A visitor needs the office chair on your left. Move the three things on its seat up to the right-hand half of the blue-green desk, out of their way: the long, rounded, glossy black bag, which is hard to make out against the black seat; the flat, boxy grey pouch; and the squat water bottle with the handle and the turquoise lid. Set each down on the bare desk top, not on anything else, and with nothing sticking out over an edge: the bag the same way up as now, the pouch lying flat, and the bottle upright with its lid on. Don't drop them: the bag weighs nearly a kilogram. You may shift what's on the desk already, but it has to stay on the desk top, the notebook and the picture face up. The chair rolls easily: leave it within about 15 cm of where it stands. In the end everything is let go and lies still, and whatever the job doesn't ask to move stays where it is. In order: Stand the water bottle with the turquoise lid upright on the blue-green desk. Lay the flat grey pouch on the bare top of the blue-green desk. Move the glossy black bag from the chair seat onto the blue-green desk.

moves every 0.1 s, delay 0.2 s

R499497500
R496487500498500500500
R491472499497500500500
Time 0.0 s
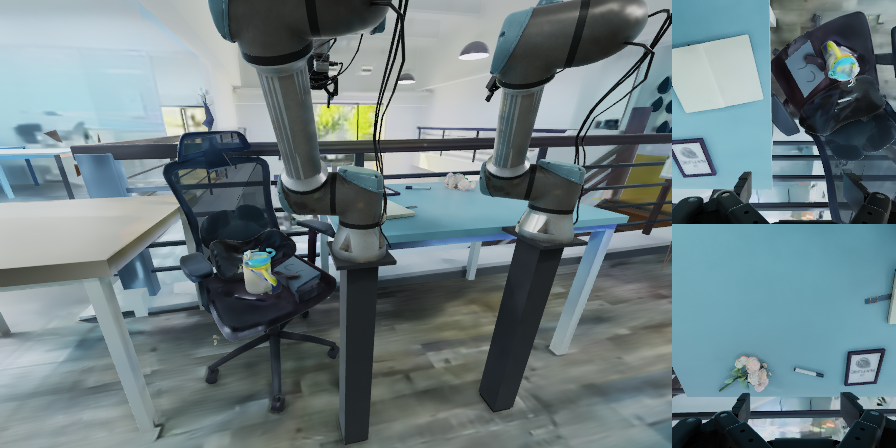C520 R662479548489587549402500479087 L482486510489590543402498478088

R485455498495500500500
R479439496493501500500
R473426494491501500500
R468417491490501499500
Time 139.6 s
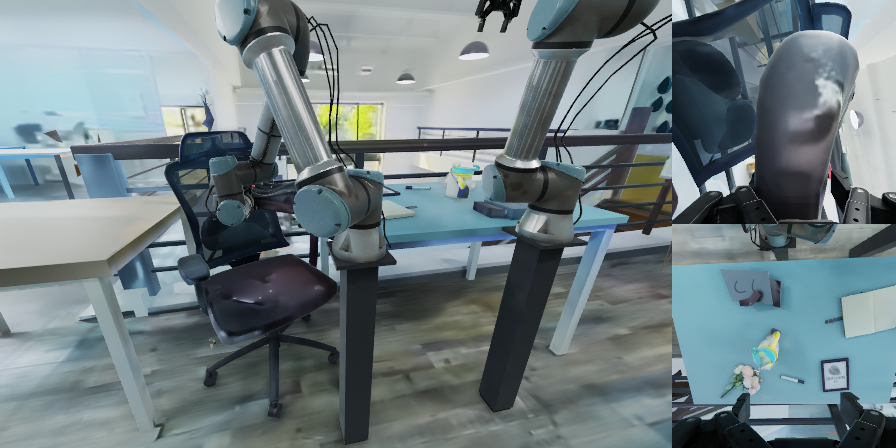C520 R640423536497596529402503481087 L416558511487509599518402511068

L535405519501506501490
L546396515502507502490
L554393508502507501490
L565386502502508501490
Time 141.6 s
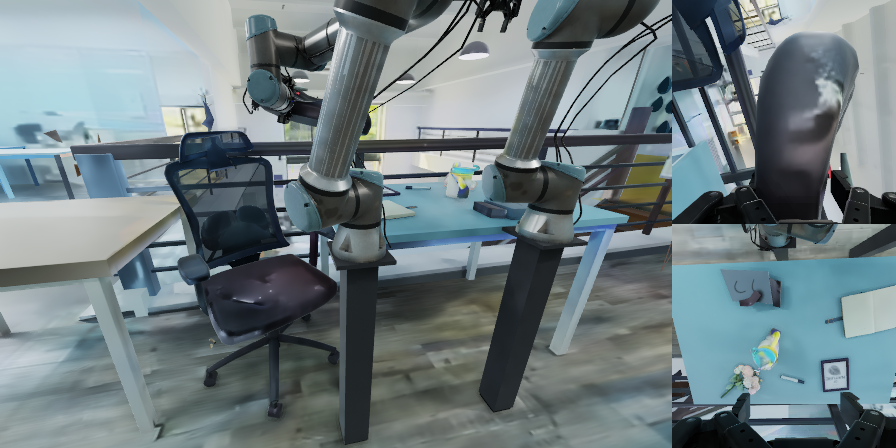C520 R640423536497596529402503481087 L462481509507504600522403502068

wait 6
L502500502500501500490
L507500508499503500490
L514500518499505500490
L524499531498508500490
L535499544497512499490
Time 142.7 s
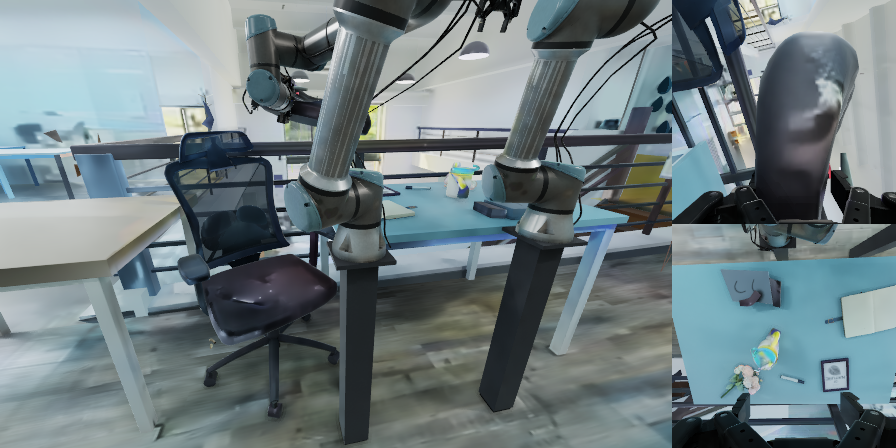C520 R640423536497596529402503481087 L462481510507504600522403502068

L547499556496515499490
L562500566495518498490
L578501574494521499490
L596502578494524499490
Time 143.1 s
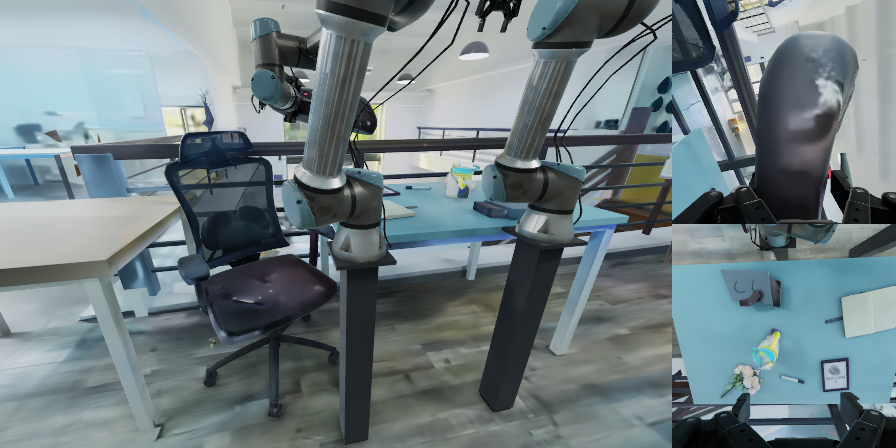C520 R640423536497596529402503481087 L471480522518507598522402503068

L614504580493526500490
L593503560494521500490
L607505557494522500490
L623507553493523501490
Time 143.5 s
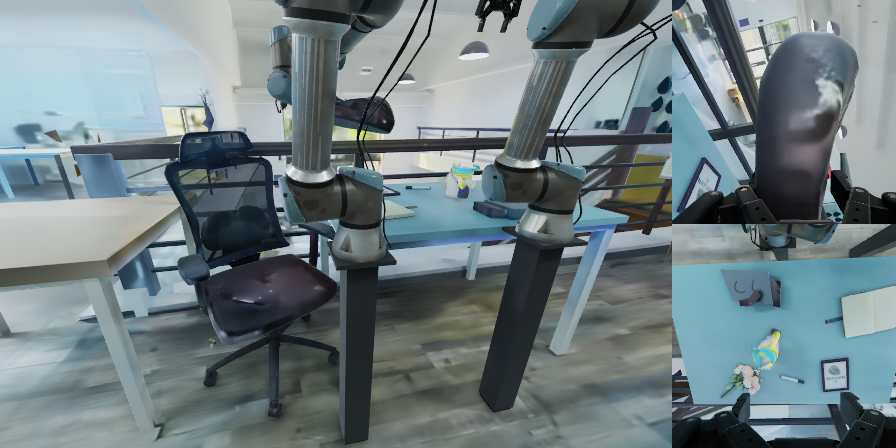C520 R640423536497596529402503481087 L490481538535511593521402503068

L601506540495519501490
L623507537494522502490
L641509531494524503490
L617508522495519503490
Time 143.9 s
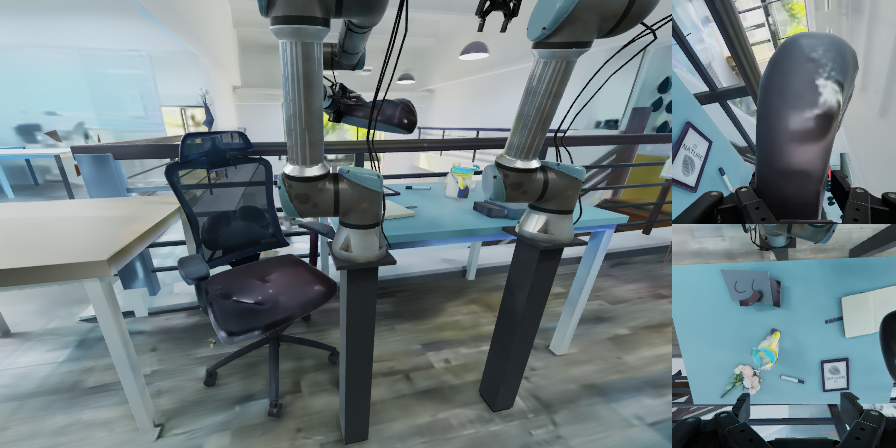C520 R640423536497596529402503481087 L516482551551516585523403504068

L637510514495522504490
L602508507496516503490
L624510499496519504490
L645513488496522505490
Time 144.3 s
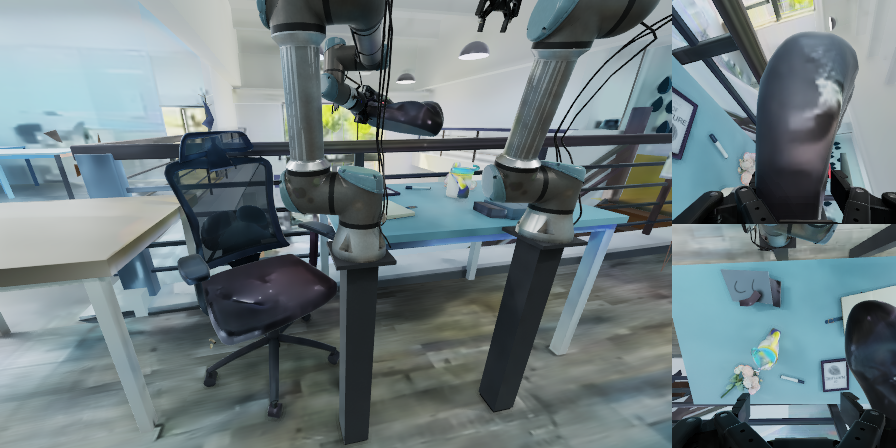C520 R640423536497596529402503481087 L550485558566521572526404504068

L620511487497518504490
L637513475497521505490
L601510478498515504490
L617512466497518504490
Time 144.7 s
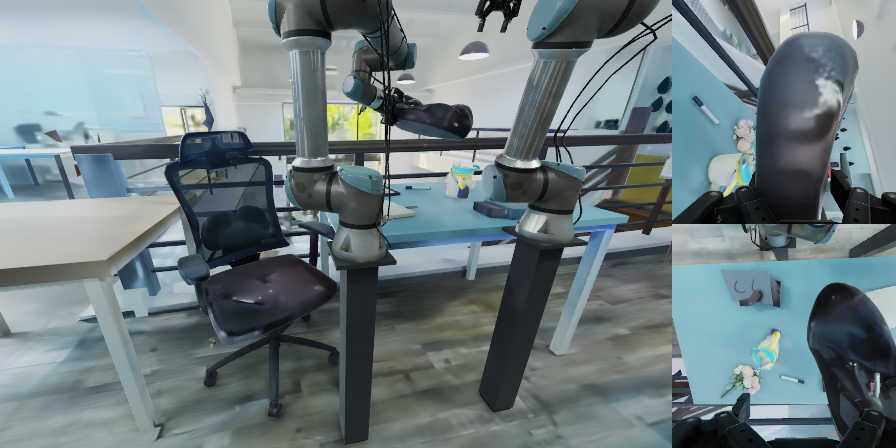C520 R640423536497596529402503481087 L576487557575525561529404503068

L629514453497520505490
L605512459498516504490
L614513447498518505490
L613514438499518505490
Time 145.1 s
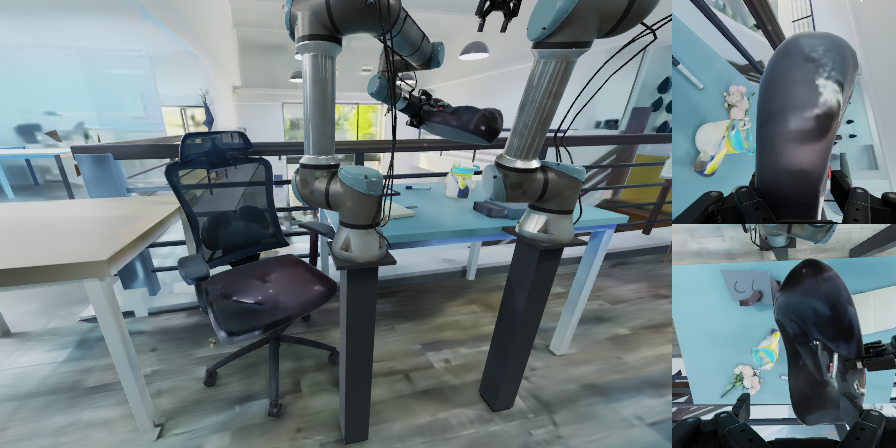C520 R640423536497596529402503481087 L605490550582529549533406500068

L589511449499514504490
L589512442499515505490
L584512440500514505490
L579512439500514505490
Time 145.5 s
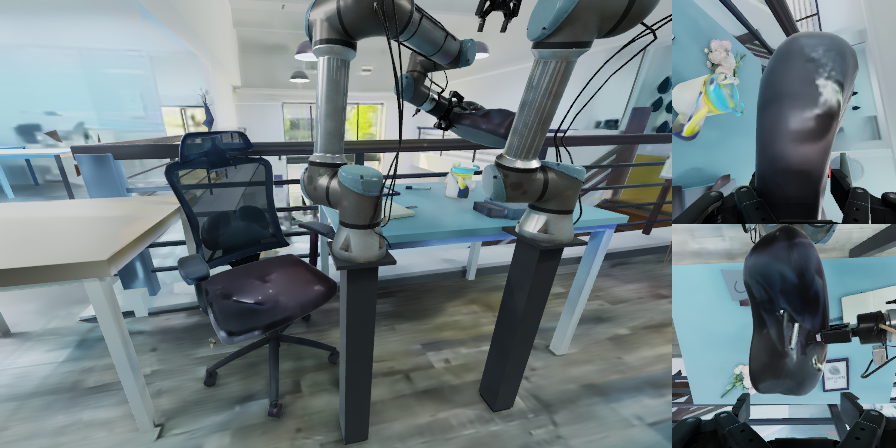C520 R640423536497596529402503481087 L631493537587533536537407497068

L569510443500512504490
L552508455500509503490
L534505470500506502490
L519503482500503501490
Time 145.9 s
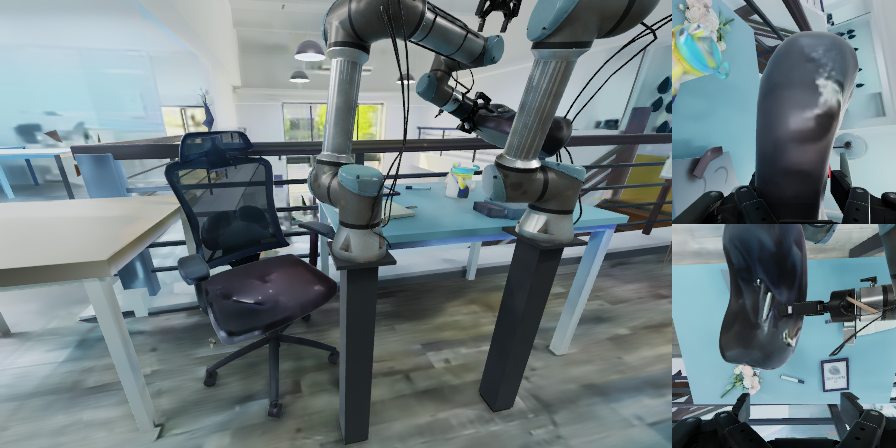C520 R640423536497596529402503481087 L649496524589536526539408493068

L510501491
L505500495
L502500498
L501499499
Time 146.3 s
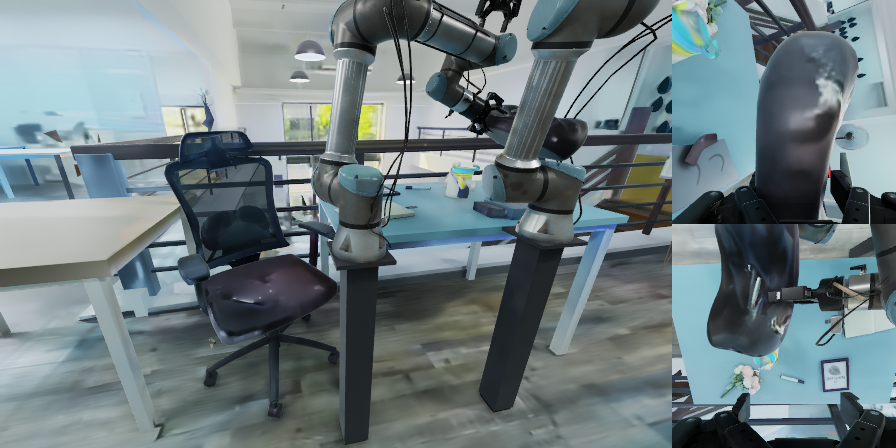C520 R640423536497596529402503481087 L656497518590537523540409491068

L501500499
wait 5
L504501504
L516503513500499499490
L534507527500497498490
L555514544499494497490
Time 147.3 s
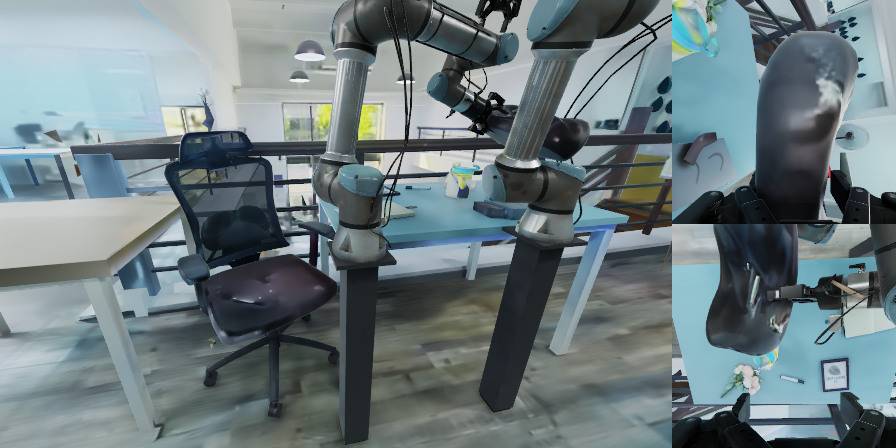C520 R640423536497596529402503481087 L657497518590538523540409491068

L576524561499492496490
L593537575498490495490
L576533561499491496490
L584545568498490495490
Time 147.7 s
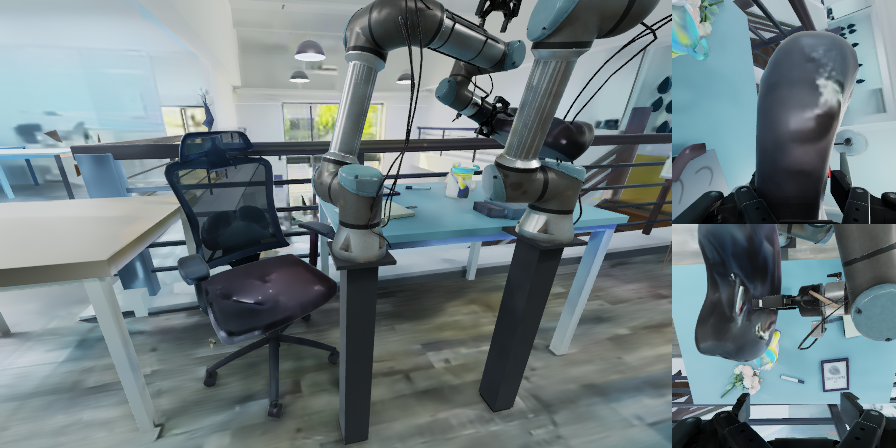C520 R640423536497596529402503481087 L668500527590536526539408493068

L588558573498489494490
L571549558499491495490
L577563564498490495490
L578576567498490494490
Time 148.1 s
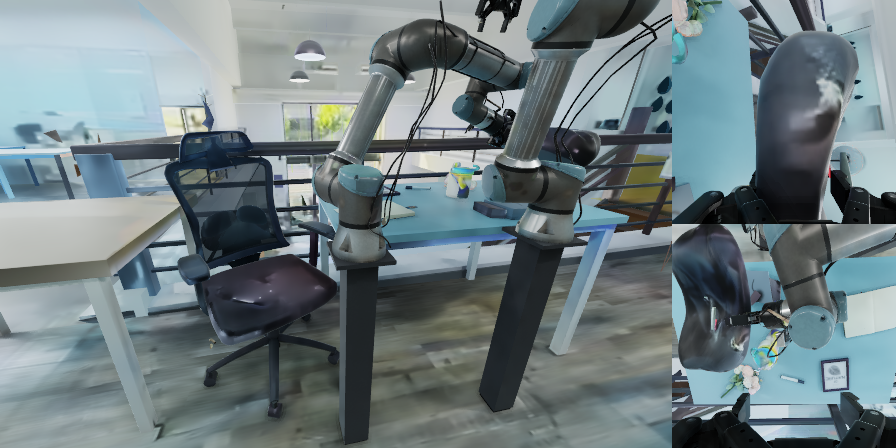C520 R640423536497596529402503481087 L689511544588533533535407498068

L561563553498492495490
L562576555498491494490
L557583554498490494490
L554591554498490493490
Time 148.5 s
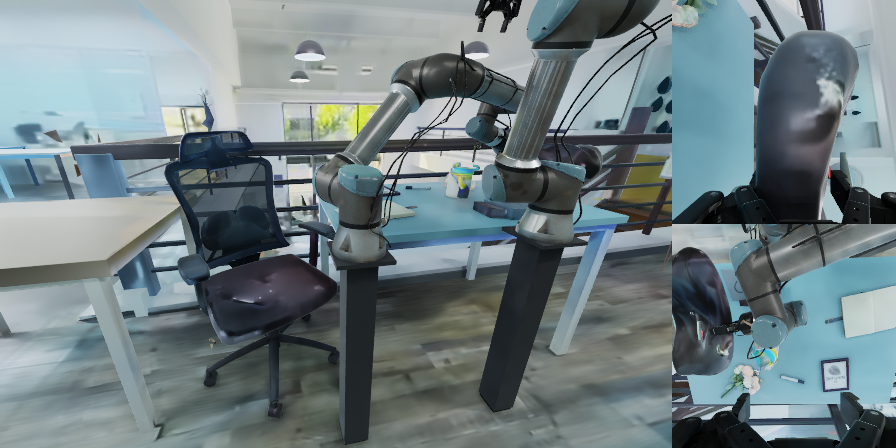C520 R640423536497596529402503481087 L707526559587530540531405502068

L547591550498490494490
L537581541499492494490
L526563530499494496490
L516541520499496497490
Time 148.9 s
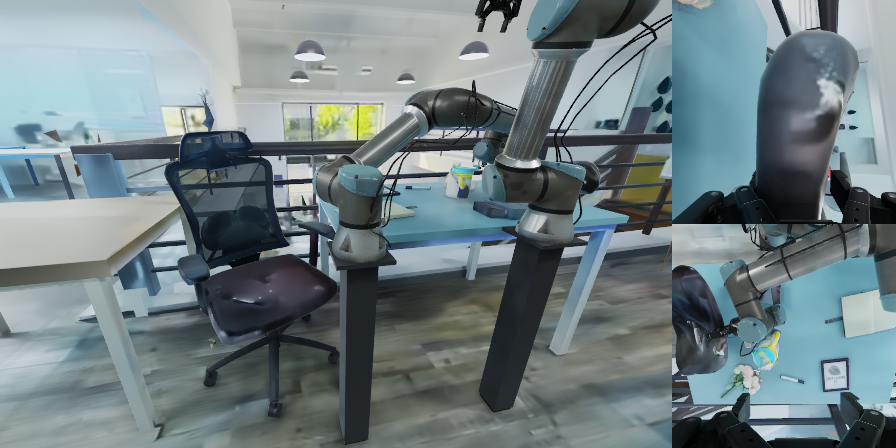C520 R640423536497596529402503481087 L720547571585526546526404506068

L508524512500497498490
L504512507
L501505504
L501502502
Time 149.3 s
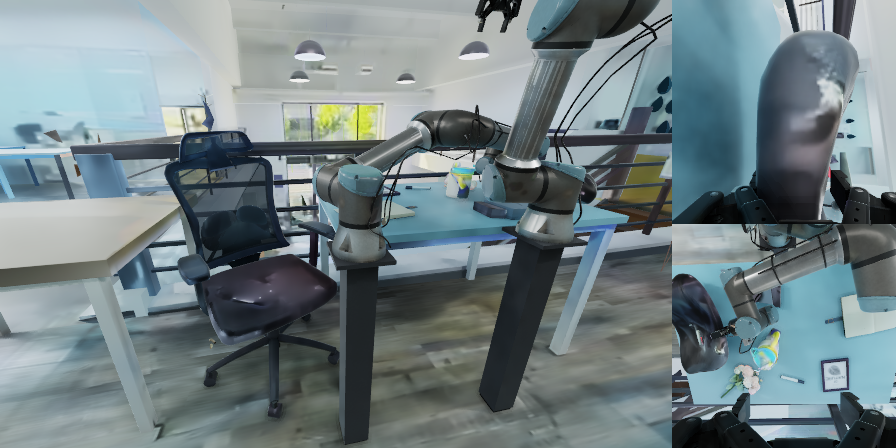C520 R640423536497596529402503481087 L725559577584524549523403508068

hold
hold
hold
hold
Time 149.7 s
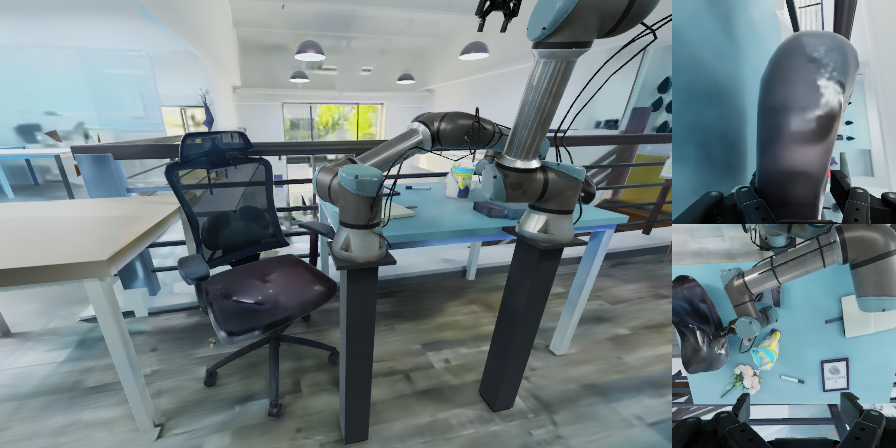C520 R640423536497596529402503481087 L725560578583523550523403507068

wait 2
L499502500
L499505500
L499507500
L499509500
L499509500
L499510500
L500509500
L500508500
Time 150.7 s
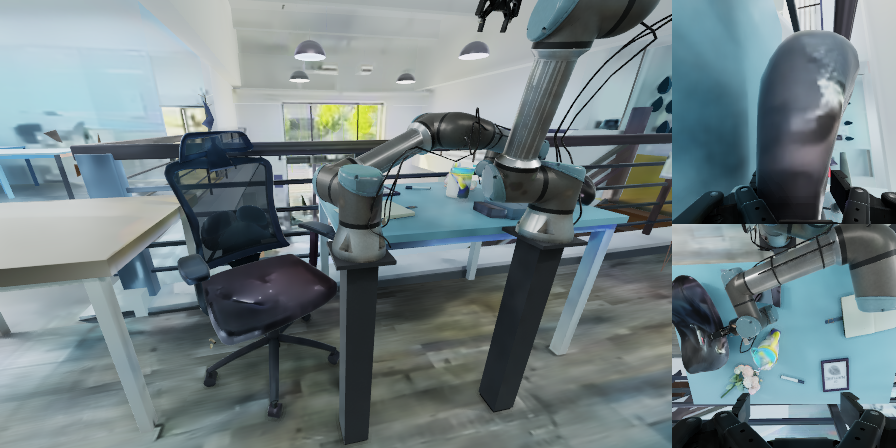C520 R640423536497596529402503481087 L725561578583523550522403507068

L500508500
L499507500
L499506500
L499506500
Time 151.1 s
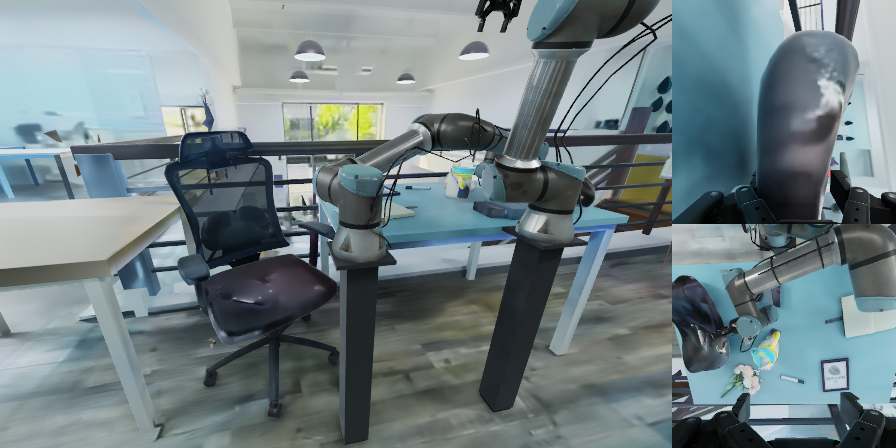C520 R640423536497596529402503481087 L725563578583523550523403507068

L499506500
L499506500
L499506500
L499506500
